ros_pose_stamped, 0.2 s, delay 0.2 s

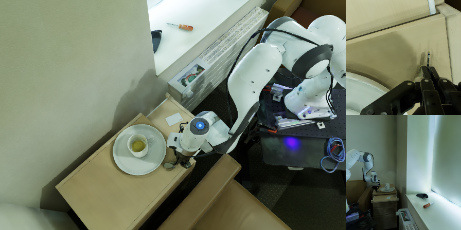R 596 337 219, 18 12 -98, -56 83 0, 6. Camera 602 620 1266, 3 -45 -89, -100 -8 0
pose: {position: {x: 0.5959, y: 0.3372, z: 0.2195}, orientation: {x: -0.290, y: 0.951, z: 0.032, w: 0.105}}
gripper: {position: 0.0060}

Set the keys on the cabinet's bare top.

pose: {position: {x: 0.5979, y: 0.3409, z: 0.2163}, orientation: {x: -0.303, y: 0.947, z: 0.031, w: 0.099}}
gripper: {position: 0.0000}
